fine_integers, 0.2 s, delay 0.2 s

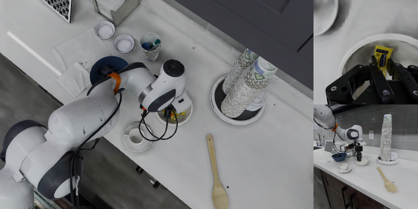R 650 -87 20, -9 -5 -99, 88 47 -10, 23. Camera 344 -266 1192, 24 19 -95, 61 -79 0
65008,-8687,2038,-15820,-26492,1366,2344

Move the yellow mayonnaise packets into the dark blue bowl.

64982,-8671,8975,-15814,-26502,1378,35
